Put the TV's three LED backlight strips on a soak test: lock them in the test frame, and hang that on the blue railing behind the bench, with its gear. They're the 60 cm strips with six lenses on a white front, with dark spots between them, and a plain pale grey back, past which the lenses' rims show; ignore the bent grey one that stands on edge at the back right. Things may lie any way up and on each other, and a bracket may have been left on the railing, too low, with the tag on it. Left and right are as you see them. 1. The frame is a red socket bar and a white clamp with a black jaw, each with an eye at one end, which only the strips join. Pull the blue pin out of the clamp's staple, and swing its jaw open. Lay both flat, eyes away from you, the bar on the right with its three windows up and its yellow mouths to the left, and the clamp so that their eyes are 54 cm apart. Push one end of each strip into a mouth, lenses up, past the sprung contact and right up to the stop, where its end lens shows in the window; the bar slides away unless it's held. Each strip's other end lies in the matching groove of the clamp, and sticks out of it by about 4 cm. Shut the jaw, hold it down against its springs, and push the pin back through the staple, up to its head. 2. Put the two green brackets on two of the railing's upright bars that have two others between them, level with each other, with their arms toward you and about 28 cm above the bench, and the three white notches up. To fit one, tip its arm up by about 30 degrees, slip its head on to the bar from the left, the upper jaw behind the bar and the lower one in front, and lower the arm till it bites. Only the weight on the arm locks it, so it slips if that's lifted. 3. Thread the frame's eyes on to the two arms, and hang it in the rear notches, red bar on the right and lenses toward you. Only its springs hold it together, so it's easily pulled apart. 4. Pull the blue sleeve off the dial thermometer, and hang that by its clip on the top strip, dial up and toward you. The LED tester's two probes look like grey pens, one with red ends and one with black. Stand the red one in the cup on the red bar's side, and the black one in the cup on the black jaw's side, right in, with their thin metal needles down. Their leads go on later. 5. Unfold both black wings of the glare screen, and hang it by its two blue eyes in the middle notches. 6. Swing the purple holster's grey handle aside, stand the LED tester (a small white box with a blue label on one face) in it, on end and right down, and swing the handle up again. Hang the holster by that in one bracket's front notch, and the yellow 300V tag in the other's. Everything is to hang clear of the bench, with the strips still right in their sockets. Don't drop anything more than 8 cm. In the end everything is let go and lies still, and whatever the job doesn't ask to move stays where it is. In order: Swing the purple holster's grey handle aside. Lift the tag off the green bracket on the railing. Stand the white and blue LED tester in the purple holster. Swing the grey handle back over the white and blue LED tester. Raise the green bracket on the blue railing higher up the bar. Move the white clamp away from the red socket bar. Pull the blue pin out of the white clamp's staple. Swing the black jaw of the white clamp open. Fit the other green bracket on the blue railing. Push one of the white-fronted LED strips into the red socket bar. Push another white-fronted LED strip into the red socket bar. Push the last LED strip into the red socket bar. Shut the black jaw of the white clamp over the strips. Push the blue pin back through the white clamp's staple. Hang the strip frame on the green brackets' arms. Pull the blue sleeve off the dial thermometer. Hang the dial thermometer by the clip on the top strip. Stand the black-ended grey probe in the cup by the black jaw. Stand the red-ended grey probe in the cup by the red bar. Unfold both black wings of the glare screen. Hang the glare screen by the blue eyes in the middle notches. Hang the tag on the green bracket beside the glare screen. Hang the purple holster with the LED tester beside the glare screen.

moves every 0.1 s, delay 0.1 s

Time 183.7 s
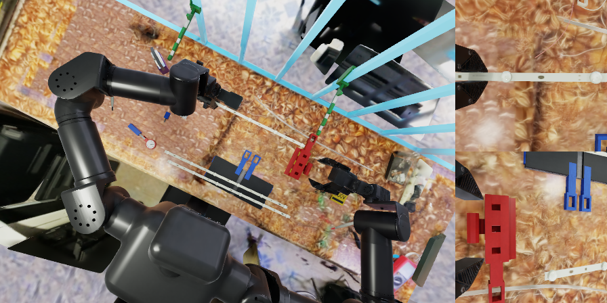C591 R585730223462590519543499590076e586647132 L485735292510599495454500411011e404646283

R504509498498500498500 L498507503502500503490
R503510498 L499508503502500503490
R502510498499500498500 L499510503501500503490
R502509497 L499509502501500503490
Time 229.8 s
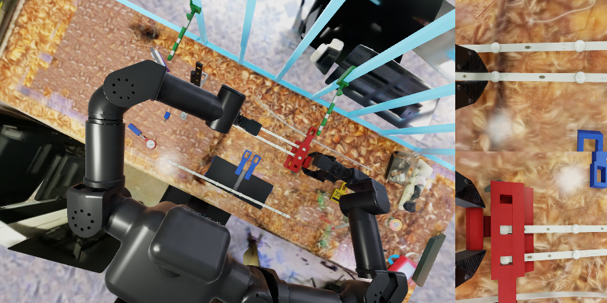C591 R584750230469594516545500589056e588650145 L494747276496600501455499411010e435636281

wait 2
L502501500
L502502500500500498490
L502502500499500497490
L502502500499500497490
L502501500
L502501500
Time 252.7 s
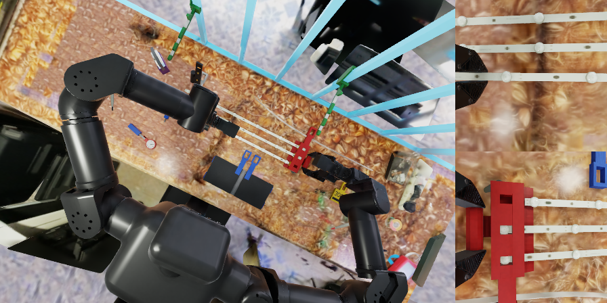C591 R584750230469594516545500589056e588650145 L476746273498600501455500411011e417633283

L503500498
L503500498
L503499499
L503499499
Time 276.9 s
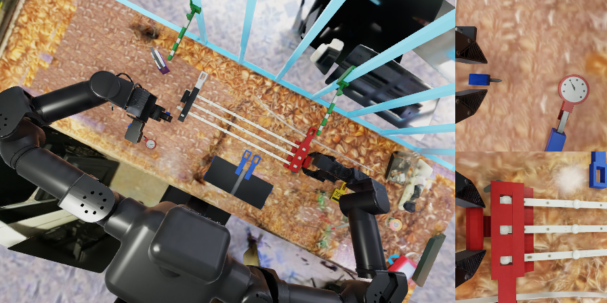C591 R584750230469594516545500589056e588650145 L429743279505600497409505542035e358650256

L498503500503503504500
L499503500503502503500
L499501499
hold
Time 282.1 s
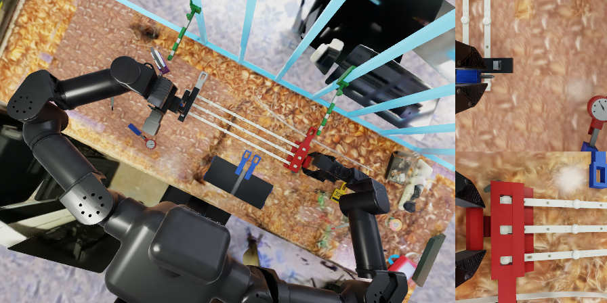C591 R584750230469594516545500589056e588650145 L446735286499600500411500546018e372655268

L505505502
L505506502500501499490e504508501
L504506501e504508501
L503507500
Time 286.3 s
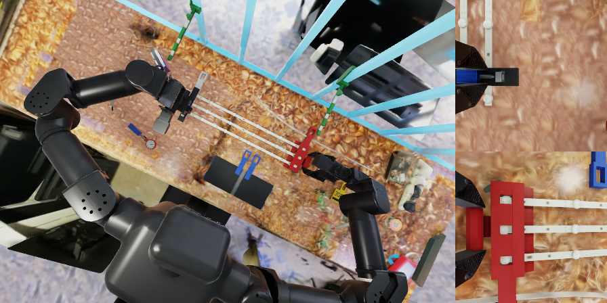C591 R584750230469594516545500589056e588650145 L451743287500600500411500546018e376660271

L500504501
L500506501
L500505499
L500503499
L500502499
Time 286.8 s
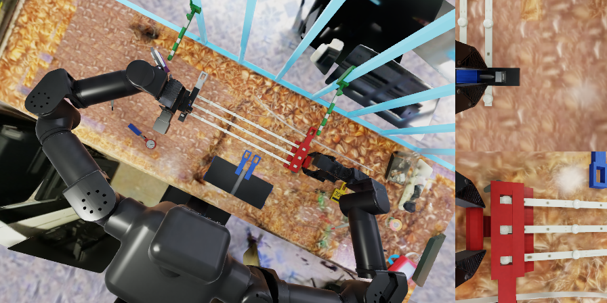C591 R584750230469594516545500589056e588650145 L451744288500600500411500545018e376660271

L500502499
L500502499
hold
hold
L500501499
hold
hold
L500500500
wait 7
L499500498
L498500496
L497501494
L496501494
L496501493
L496501494
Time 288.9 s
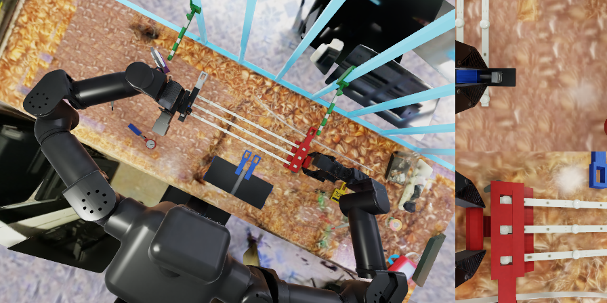C591 R584750230469594516545500589056e588650145 L451744286500600500411500546018e376660270

L497502495
L497502496
L497502495
L497502495
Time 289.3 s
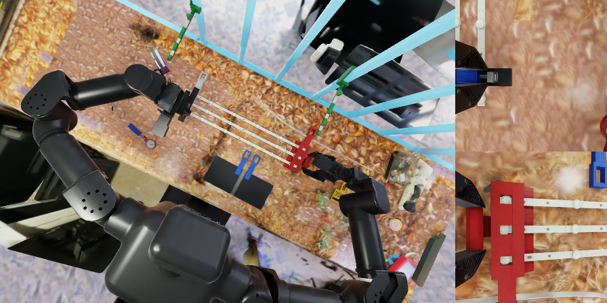C591 R584750230469594516545500589056e588650145 L450744285501600500411500545018e374659270

L497502495
L497502495
L497502494
L497502495
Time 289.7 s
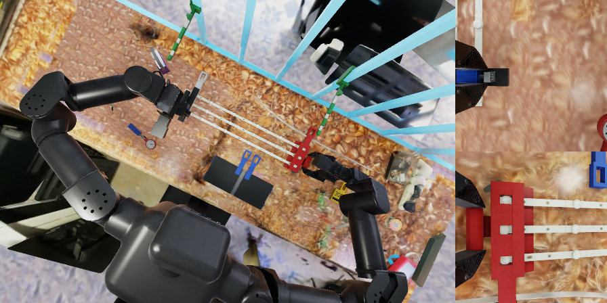C591 R584750230469594516545500589056e588650145 L449744284501600500411500545018e374659269

L497502495
L497502495
L497502495
L497502495
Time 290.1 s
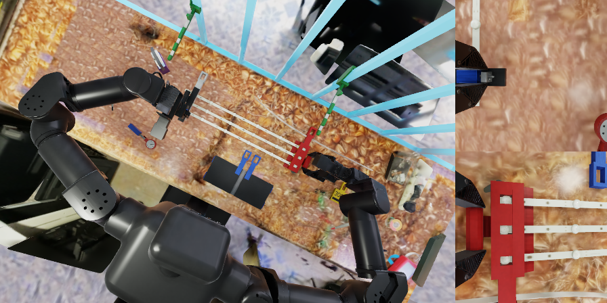C591 R584750230469594516545500589056e588650145 L449744283501600500411500545018e373659269

L497502495
L497502495
L497502495
L497502495
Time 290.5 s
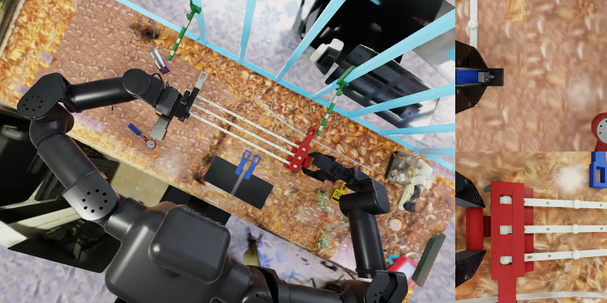C591 R584750230469594516545500589056e588650145 L449744282501600500411500545018e372659268

L497502495
L497502495
L497502496
L498502497
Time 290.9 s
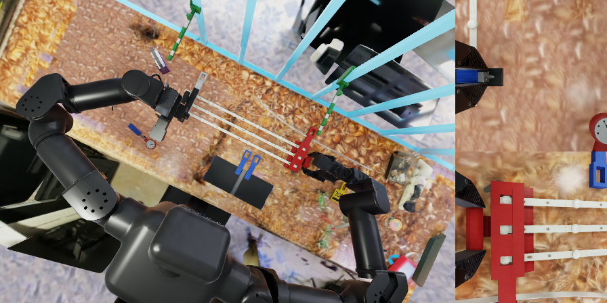C591 R584750230469594516545500589056e588650145 L448744281501600501411500545018e372659268

L498502497
L498502497
L500500500
hold
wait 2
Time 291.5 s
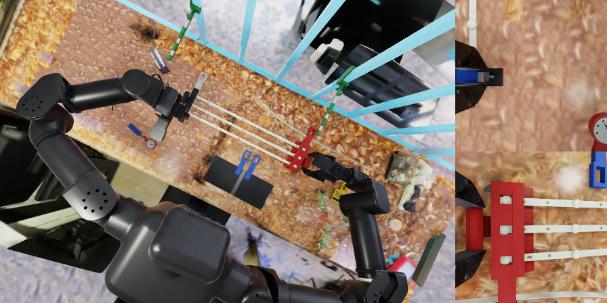C591 R584750230469594516545500589056e588650145 L448744281500600500411500545018e372659268

hold
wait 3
L500500500501500500517
L500500500501500500517
L500500500500500500514
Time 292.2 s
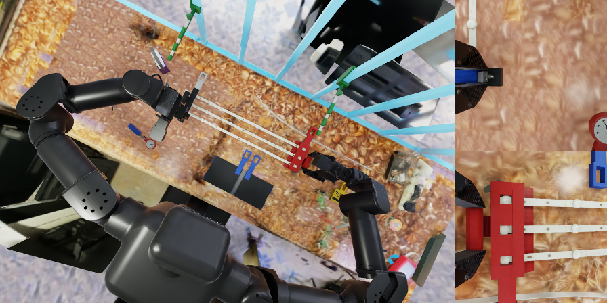C591 R584750230469594516545500589056e588650145 L448745281500600500411500546028e372659268

L500499501500500499506
hold
hold
hold
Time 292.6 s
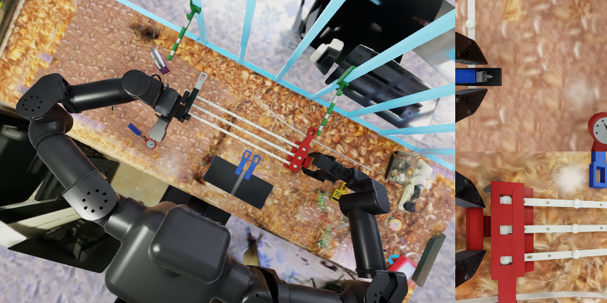C591 R584750230469594516545500589056e588650145 L448745281501600500411501546033e372659268

hold
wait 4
R500500500500500500520
R500500500500500500520
R500500500500500500517
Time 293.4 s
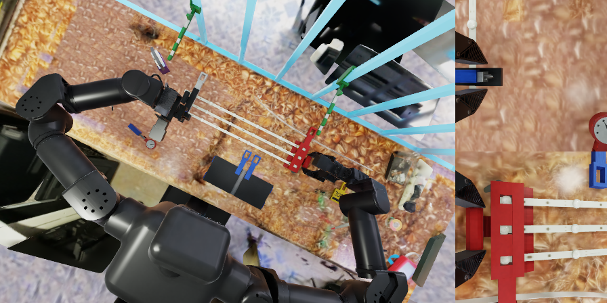C591 R584750230469594516545500589062e588650145 L448744281501600500411501546033e372659268

R500500500500500500507
hold
hold
hold
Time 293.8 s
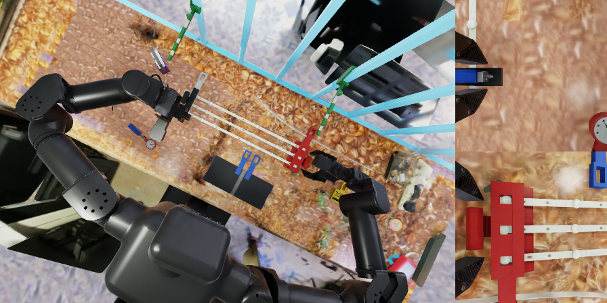C591 R584750230469594516545500589074e588650144 L448744281501600500411501546033e371658267

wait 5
R504489498 L490483504
R507477496 L480465508
R506481498500502499500 L483471516501499500510
R503491500500503499500 L491486517502499500510
R499497499500503500500 L494495514501499500508
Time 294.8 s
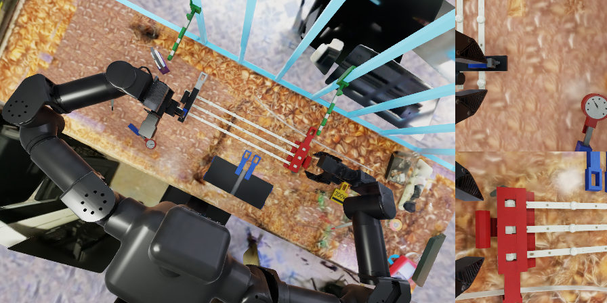C591 R586744229469594515547501588074e588649142 L442735285501600500411501546040e368655266

R500497498500503500500 L494495514
R499497498499503499500 L493495514
R499497499 L494494514
R499497499500502500500 L494494514
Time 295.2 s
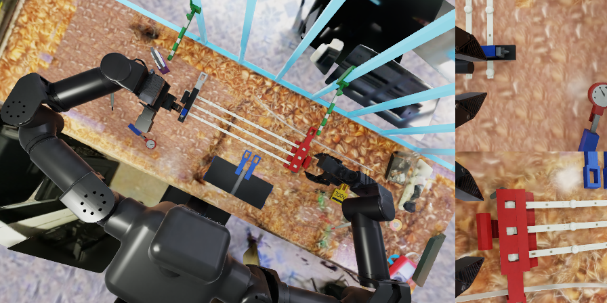C591 R586743228470594516550501587074e588648140 L440734289501600500411500546043e368654266

R500498499 L496496511
R499499499500504499500 L500498512501494500500
R499499500499506499500 L503499514501489499500
R498498500499506499500 L503499514501488499500
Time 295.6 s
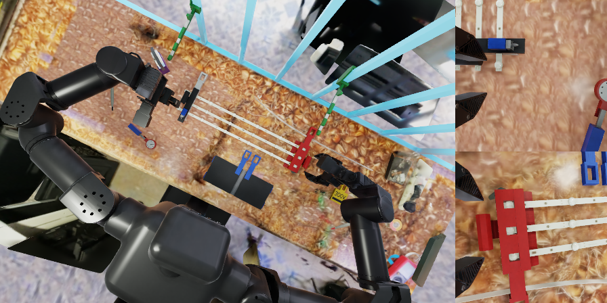C591 R586743227472595517555502583074e588648139 L439733294501600501408501539043e368654266

R498498501499508499500 L503500512501486499500
R498498500499509499500 L503501510501483499500
R498498500498509499500 L503501506501481499500
R498498500498509499500 L503501504501481499500
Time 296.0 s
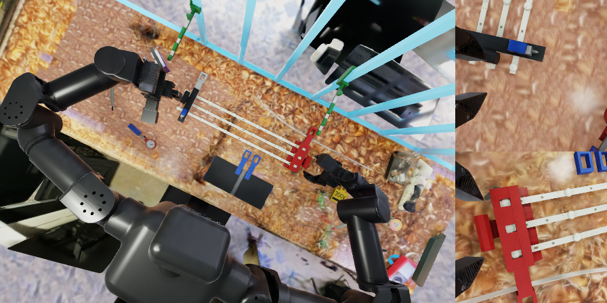C591 R585743227476595518566503575074e588647138 L441733299503600504401502516043e366653265

R498498501499509499500 L502502503501482498500
R498497502499510499500 L502502504501482498500
R499497502499510499500 L501502503500481499500
R499498502500509498500 L502502503500481499500
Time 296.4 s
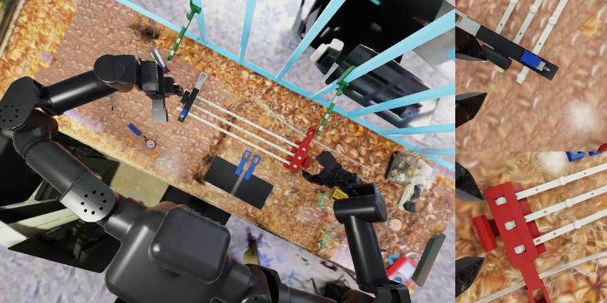C591 R585742227479596519575503566074e588647138 L442733301504600506400504492043e364653263

R498498502500509498500 L502502502501482498500
R498498502499509499500 L503502501501482497500
R499498502499509499500 L503503501500482498500
R498498502499509499500 L503503501500482498500
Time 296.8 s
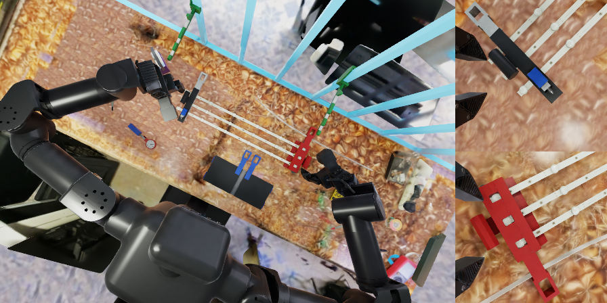C591 R585741228485596521584502553074e588646139 L443733303505599509408508462043e363653261

R498498502499509499491 L504503501500482497500
R498499502500509499491 L503503500500482497500
R498499502500509500483 L503503501500482497500e502509500
R498499502499510500487 L504503500500482497500e504511502
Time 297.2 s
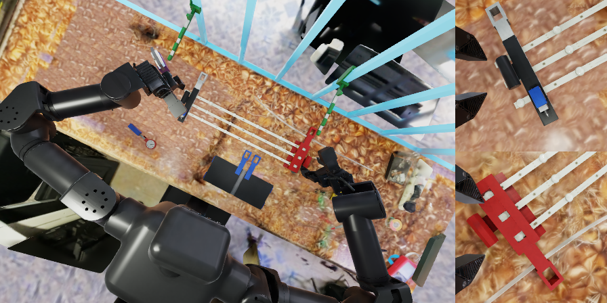C591 R584741229488597523590501543066e588646141 L444733305507599512420513442043e363653261

R500499503500510499483 L503506498499482498500
R500499502500509499488 L504506497499483497500
R500500501499510499491 L507503500500483496500
R500500502500510499495 L505503500499482496500
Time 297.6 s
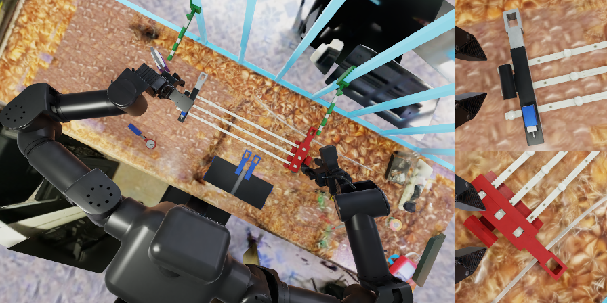C591 R584740230492597524596500529048e588646142 L445734306507599514439516422043e365657263

R500499502500509500500 L507502500499482496500
R501500501500510500500 L506502501500482496500
R501500503500510499500 L507502501500483496500
R500500502500510500500 L506502501500483496500
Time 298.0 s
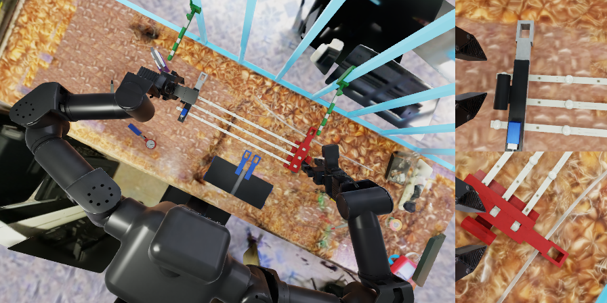C591 R584740231497597525599499515045e588646143 L447735307509598517463519409043e369660265

R500500502501509500500 L507502501500482496500
R501500503501510499500 L507503500499482496500
R500500502501510500500 L508503499499483495500
R500499503501510500500 L507504501498485493500
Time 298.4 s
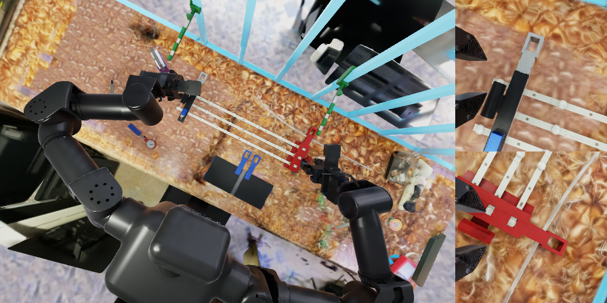C591 R584739232501596527600499500045e588647144 L448735309509598520489521403043e373666267

R500500501500506500500 L504504499498492495500
L500504497499495500500
R500501501500504500500 L502504498500489500500e509462518
R500500502501508500500 L504499505501482498500e512461520
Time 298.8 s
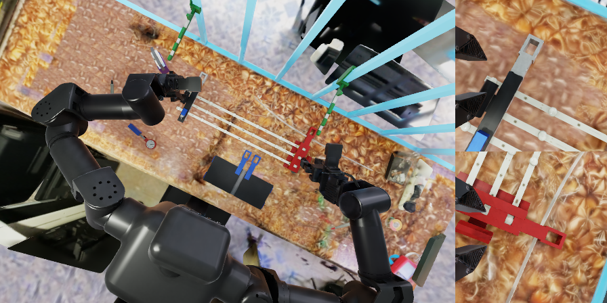C591 R584738233504596527600499491045e588647143 L450739307512598518501518402043e376668268

R500500504501510500500 L506493508502476496500e514473517
R500501503501510500500 L508490507501471493500e512484512
R499501503501509500500 L510490505500469492500e509491508
R498501502501509500500 L512491503499467491500e506494505
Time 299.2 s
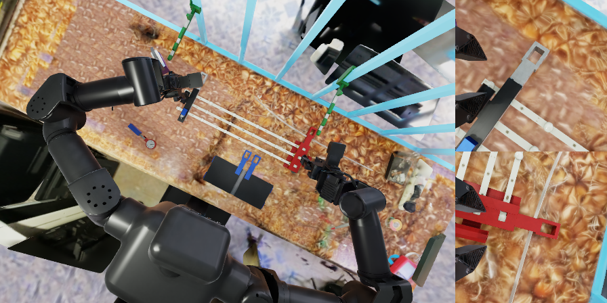C591 R584738235508595529598499479045e588648143 L450740310512597522517520403044e377663271

R498501502501510500500 L512492503499467491500
R499501503501510500500 L509495504498467492500
R498501505502509500500 L506499506498469493500
R498501507502509500500 L503505504498475494500e493499496
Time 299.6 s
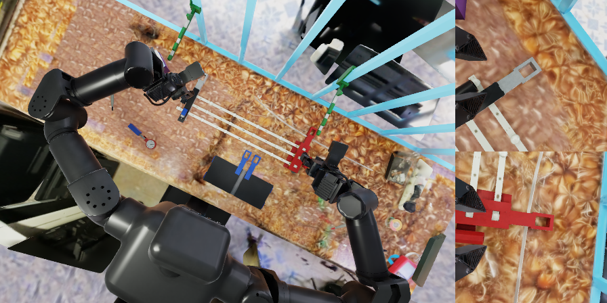C591 R584737238513594530593499463045e588649143 L456738311514595527557514419044e378663271

R497501509501507501500 L502507501498484495500e493499496
R497501512500504501500 L502505500499488497500
R499500513500503500500 L503504500499489497500
R500500509 L502504498499493498500
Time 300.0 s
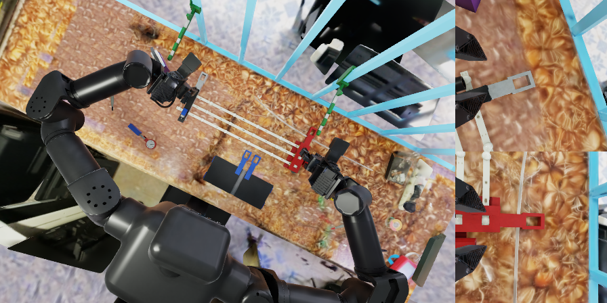C591 R584737241514594530590500456045e588649145 L457739312514595528572510431044e376663270

R500502508 L501504498499495498500
R500503509 L503503499499494498500
R500503510 L503503499499494498500
R500503509 L504503499499495498500
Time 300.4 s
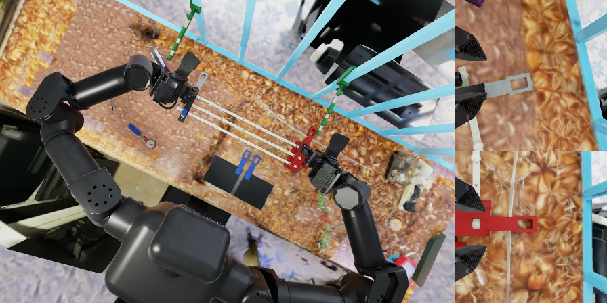C591 R584737245515594531590500456045e589650149 L458740312514595529578507438044e375664269

R500503508 L504503498499495498500
R499503507 L503502499500496499500
R499503505 L503502498500497499500
R500504504 L504502499499497499500
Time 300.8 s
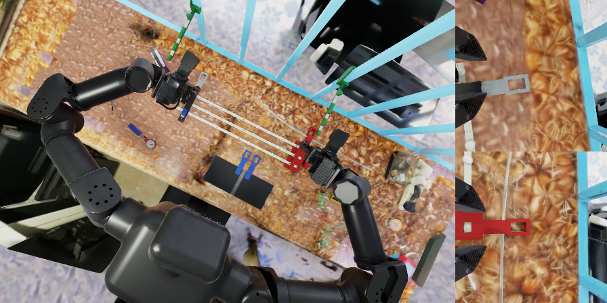C591 R584737249515594530590500456045e589650152 L459741313514594530582505444044e375665269

R500505503 L504503499499497499500
R501506503 L505503500499497498500
R500506502 L504503499499497499500
R500505502 L504503499
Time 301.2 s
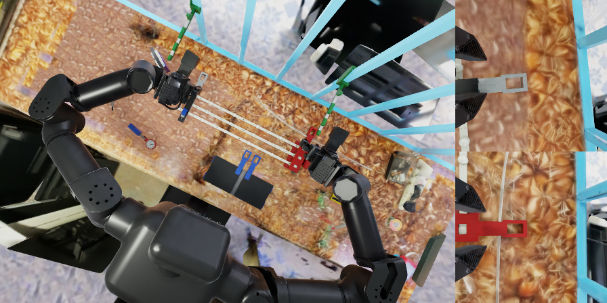C591 R584739250515594531590500455045e588650154 L461742313515594530585503448044e376666269

R500505502 L504503499500498499500
R501505502 L503503499
R501505501 L502502498499498499500
R500504501 L502502499
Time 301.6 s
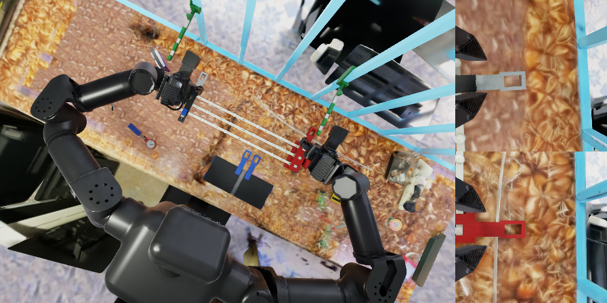C591 R584740251515594531590500455045e588651156 L462742313515594530587502450044e376667269

R500504501 L503502499
R500504501 L503502499500498499500
R500504500 L502502500
R500504501 L502502499
